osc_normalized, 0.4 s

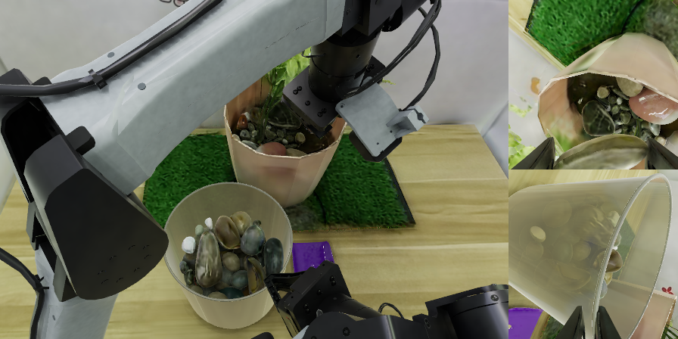R 100 50 149, 61 52 -60, 45 39 80, 10. L 306 -27 237, 39 -15 -91, -56 75 -36, 57. Camera -38 96 557, 61 -5 -79, -5 -100 3

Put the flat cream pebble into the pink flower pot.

[0.000, 0.000, 0.000, 0.000, 0.000, 0.000, 0.89, 0.120, 0.019, -0.214, 0.065, 0.122, -0.118, -0.05]
